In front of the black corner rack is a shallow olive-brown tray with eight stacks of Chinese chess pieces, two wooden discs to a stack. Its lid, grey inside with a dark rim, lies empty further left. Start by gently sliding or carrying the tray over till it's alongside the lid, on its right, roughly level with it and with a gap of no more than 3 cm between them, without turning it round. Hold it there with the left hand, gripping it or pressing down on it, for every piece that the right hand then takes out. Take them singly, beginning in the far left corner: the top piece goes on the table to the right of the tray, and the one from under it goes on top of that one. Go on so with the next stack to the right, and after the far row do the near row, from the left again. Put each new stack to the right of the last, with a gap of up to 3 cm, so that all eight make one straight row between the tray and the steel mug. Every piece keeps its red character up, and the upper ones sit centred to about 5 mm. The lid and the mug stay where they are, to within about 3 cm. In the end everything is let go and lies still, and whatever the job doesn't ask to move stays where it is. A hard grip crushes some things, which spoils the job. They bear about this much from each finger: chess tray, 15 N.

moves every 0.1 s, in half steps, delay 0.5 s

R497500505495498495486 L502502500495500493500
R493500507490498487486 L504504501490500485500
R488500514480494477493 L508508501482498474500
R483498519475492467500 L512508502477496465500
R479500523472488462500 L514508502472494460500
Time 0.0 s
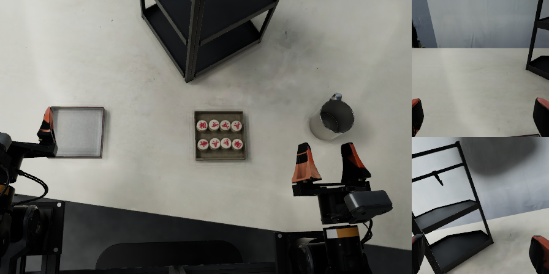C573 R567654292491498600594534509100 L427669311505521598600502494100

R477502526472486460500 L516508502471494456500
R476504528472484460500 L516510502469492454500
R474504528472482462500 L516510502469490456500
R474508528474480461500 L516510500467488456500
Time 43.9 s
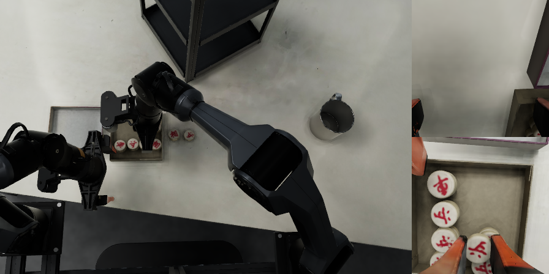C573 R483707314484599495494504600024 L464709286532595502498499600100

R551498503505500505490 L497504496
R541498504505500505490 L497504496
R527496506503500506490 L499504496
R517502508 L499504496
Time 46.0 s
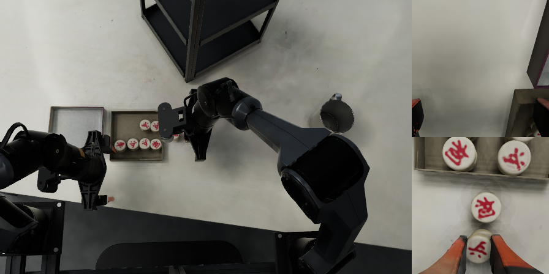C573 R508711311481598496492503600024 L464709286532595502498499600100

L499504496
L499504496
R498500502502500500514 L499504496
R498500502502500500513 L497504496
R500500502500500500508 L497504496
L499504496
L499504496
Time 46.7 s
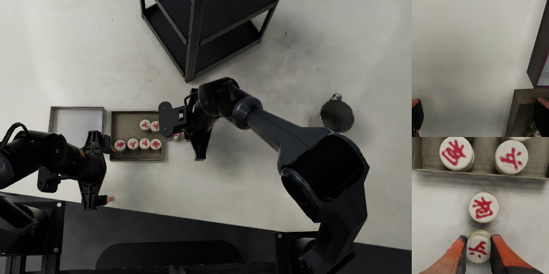C573 R508711311481598496493503600024 L464709286532595502498499600100

L497504496
R500476500 L499504496
R500458498 L499504496
R478456503 L497504496
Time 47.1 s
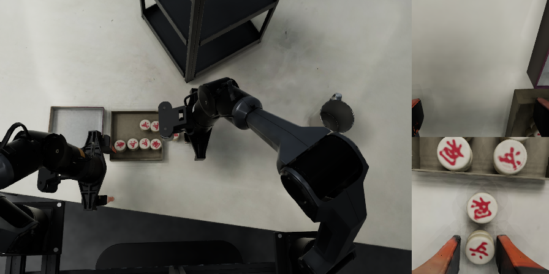C573 R508712311481598496493502600035 L464709286532595502498499600100

R458462506 L499504496
R436476507501500496500 L499504496
R424490505499500494500 L497504496
R429500500497502492500 L497504496
R433504500497502492500 L499504496
R444506502497502492500 L499504496
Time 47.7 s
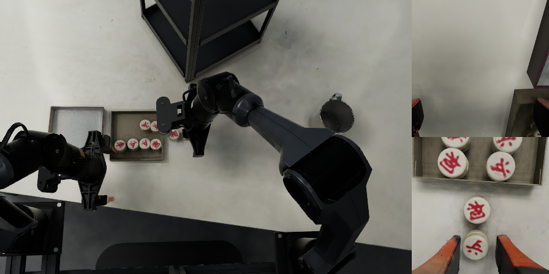C573 R506707313479598497493502600035 L464709286532595502498499600100

R450506503499502494500 L497504496
R460506502 L499504496
R469506498 L499504496
R477506497 L499504496
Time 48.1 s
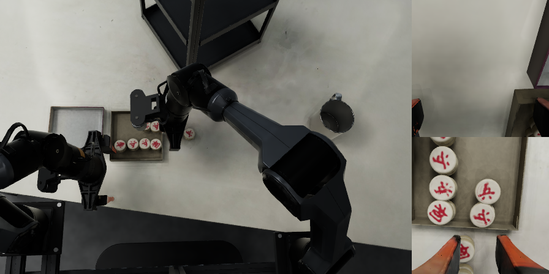C573 R493705315481598498494501600035 L464709286532595502498499600100

R481506497 L499504496
R489504496 L499504496
R495508495 L499504496
R499512494 L497504496
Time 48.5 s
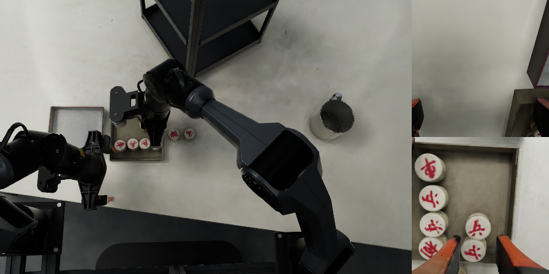C573 R484706317482598498495501600035 L464709286532595502498499600100

R501514496 L499504496
R501516494 L499504496
R501518494 L499504496
R499514494 L499504496
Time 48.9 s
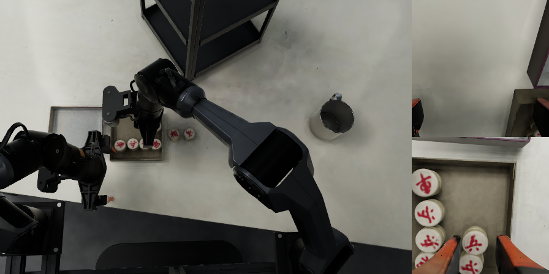C573 R481707317483598498495501600035 L464709286532595502498499600100

R501512494 L497504496
R501508494 L497504496
R501506496 L499504496
R501504496 L499504496
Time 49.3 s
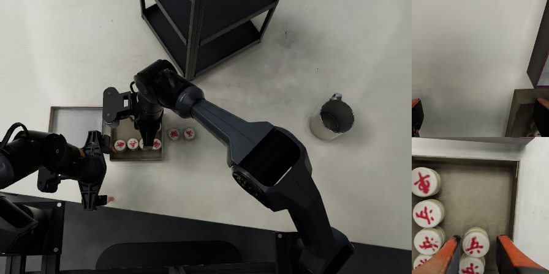C573 R481709317484599497495502600035 L464709286532595502498499600100

R501504494 L497504496
R499504496 L499504496
R499502496 L499504496
L499504496
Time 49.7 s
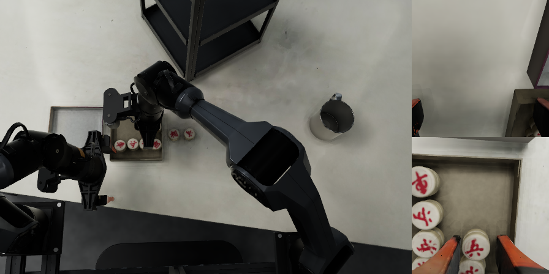C573 R481710317484599497495502600035 L464709286532595502498499600100

L497504496
L499504496
L499504496
L499504496
R500500500500500498481 L499504496
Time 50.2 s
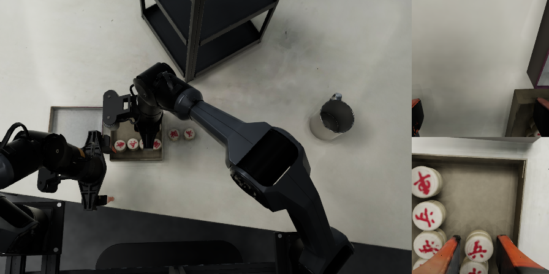C573 R481710316484599497495502600035 L464709286532595502498499600100

R500500500500500498481 L497504496
R500500500500500500490 L497504496
R500500500500500500493 L499504496
R500500500498500500493 L499504496
R500500500498500500493 L499504496
R498484500 L499504496
R496470503 L500504498
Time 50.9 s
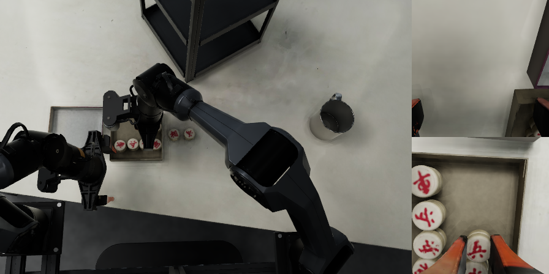C573 R481710316485599497495502600024 L464709286532595502498499600100

R498462500 L499504496
R500462500 L499504496
R524474498 L499504496
R548486497 L497504496
R572494495 L499504496
R585498498502498502490 L499504496
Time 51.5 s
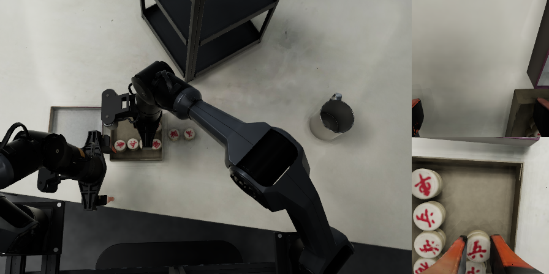C573 R481709317485599497494502600024 L464709286532595502498499600100

R573494499 L499504496
R570492498 L499504496
R572492495 L499504496
R566494494 L499504496
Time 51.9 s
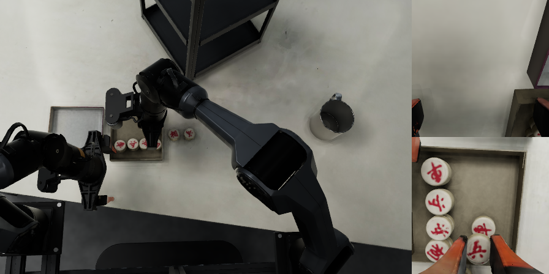C573 R486706315486599496495504600024 L464709286532595502498499600100

R566498496503498504490 L499504496
R564500497 L499504496
R560502495 L499504496
R546502497 L497504496
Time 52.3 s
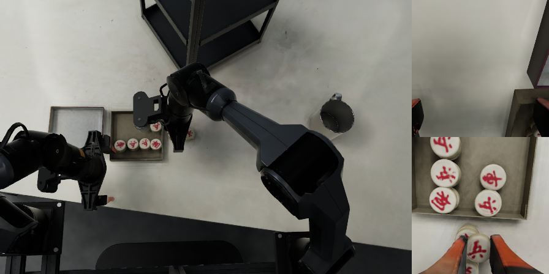C573 R499706314487599496494503600023 L464709286532595502498499600100

R528510498 L497504496
R516516500 L499504496
R510518501 L499504496
R506516501 L499504496
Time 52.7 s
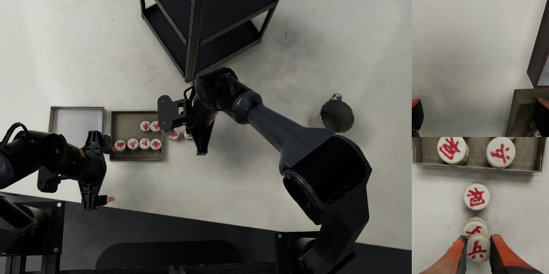C573 R511706313486599496493503600023 L464709286532595502498499600100

R504512501 L499504496
R504514499 L497504496
R502518500 L499504496
R502522498 L499504496
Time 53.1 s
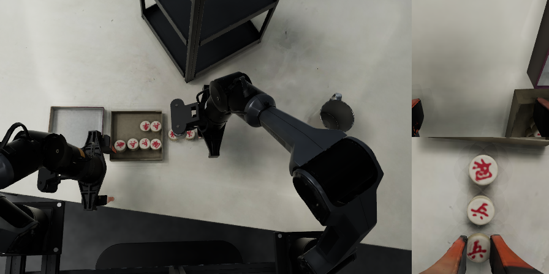C573 R516709312486599496492503600023 L464709286532595502498499600100

R502522498 L499504496
R502516498 L499504496
R502510500 L500504498
R502506500 L499504496
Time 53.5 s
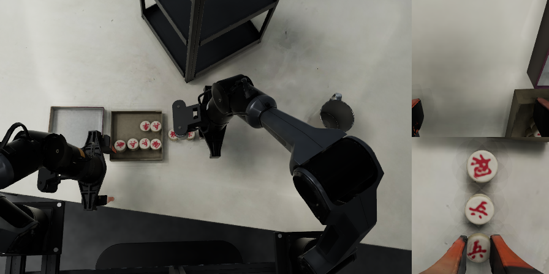C573 R517710312485599497492502600023 L464709286532595502498499600100

R502504498 L499504496
R502504498 L499504496
R502504498 L499504496
L499504496
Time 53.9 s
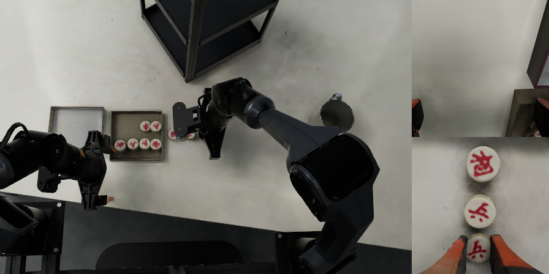C573 R517713312485599497492502600023 L464709286532595502498499600100

L499504496
L497504496
L500504498
L499504496
L499504496
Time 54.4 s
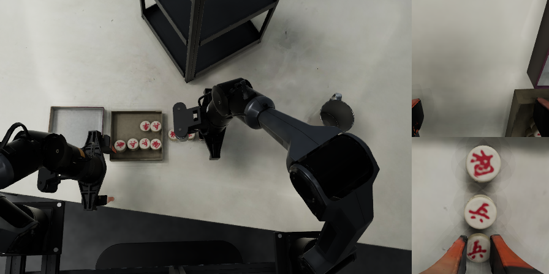C573 R517713312485599497492502600023 L464709286532595502498499600100

L499504496
R500500500500500500514 L499504496
R500500500500500500513 L499504496
R500500500500500500508 L499504496
L497504496
L499504496
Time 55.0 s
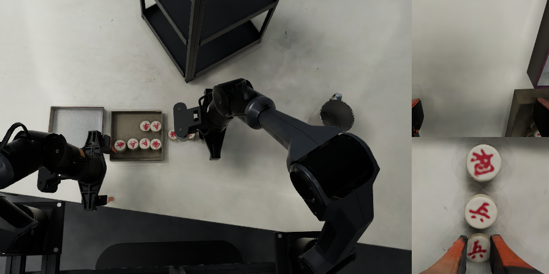C573 R517713312484599497493502600023 L464709286532595502498499600100

L499504496
R500480500 L499504496
R500460500 L499504496
R488448502 L497504496
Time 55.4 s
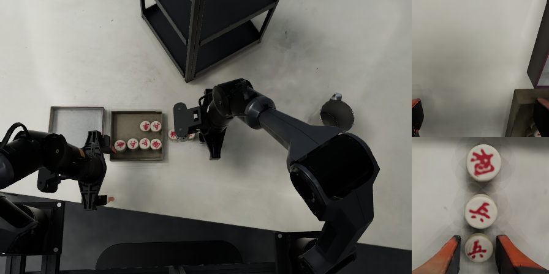C573 R517713312484599497493502600035 L464709286532595502498499600100

R475442506 L500504498
R449456510 L499504496
R428472509 L499504496
R422484505 L499504496
R420494506 L497504496
R418494506 L497504496
R422494507 L499504496
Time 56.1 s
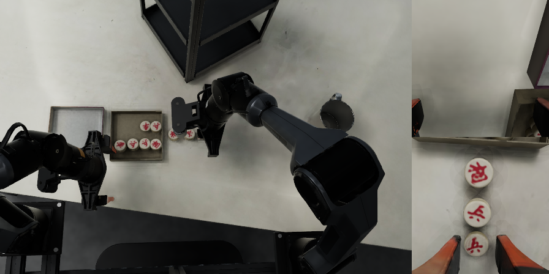C573 R514707313483599497494502600035 L464709286532595502498499600100

R422496505500502498500 L499504496
R428500505 L500504498
R436500505 L499504496
R448498504 L499504496
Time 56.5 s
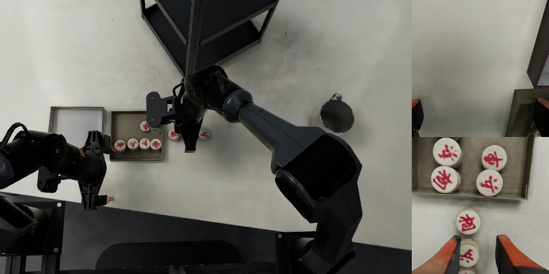C573 R501706315483598497493502600035 L464709286532595502498499600100

R464500501 L500504498
R474500500 L499504496
R486508500 L499504496
R494512501 L499504496
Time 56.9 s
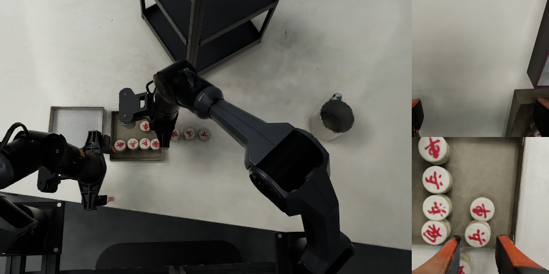C573 R488706316483598497494502600035 L464709286532595502498499600100

R496512501 L499504496
R498512500 L499504496
R496512501 L500504498
R496514501 L499504496
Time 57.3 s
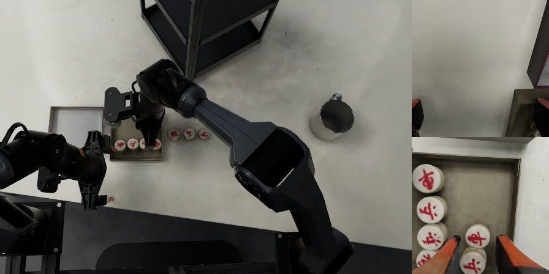C573 R482708317483598497494502600035 L464709286532595502498499600100

R498510500 L499504496
R498508498 L500504498
R498508498 L499504496
R498506498 L499504496
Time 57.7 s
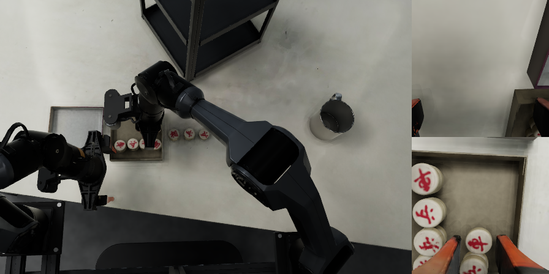C573 R482710316484599496495503600035 L464709286532595502498499600100

R498502500 L500504498
L499504496
L499504496
L499504496
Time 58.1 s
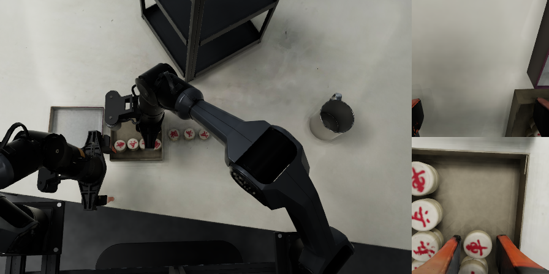C573 R482712317484599496495503600035 L464709286532595502498499600100

L499504496
L500504498
R496498499 L500504498
L499504496
L499504496
L500504498
L499504496
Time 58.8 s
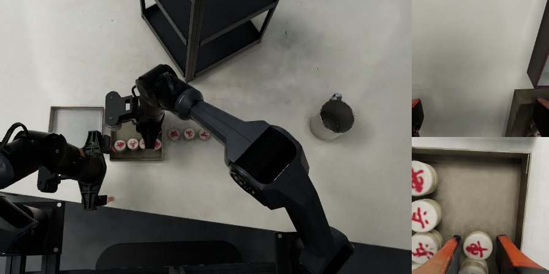C573 R482713316484599496495503600035 L464709286532595502498499600100

L499504496
L497504496
L500504498
R500500502500500500481 L499504496
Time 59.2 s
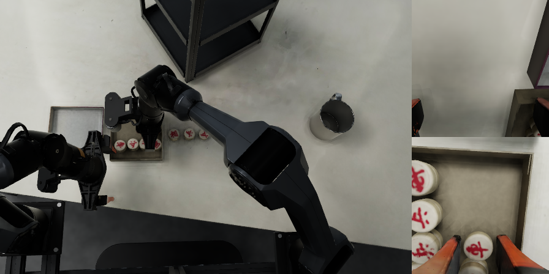C573 R482713316485599497494502600035 L464709286532595502498499600100

R500500502500502500481 L499504496
R502500502500500500490 L499504496
R502500500500500500493 L499504496
R502500500500500500493 L499504496
R502500502500502500493 L500504498
R500480500 L500504498
R498460500 L499504496
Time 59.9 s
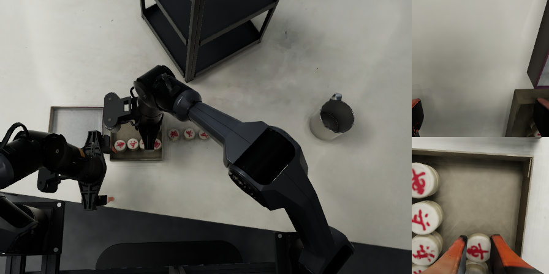C573 R482713316485599497494502600024 L464709286532595502498499600100

R498448500 L500504498
R498442498 L499504496
R510460497 L499504496
R522482497 L499504496
R551494492 L499504496
R577500491498498498490 L500504498
R586500493 L500504498
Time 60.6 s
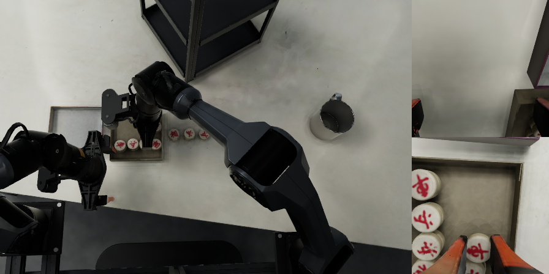C573 R481709317484599497495502600024 L464709286532595502498499600100

R584496496 L499504496
R582496492 L499504496
R579496490 L500504498
R577498491503498504490 L500504498
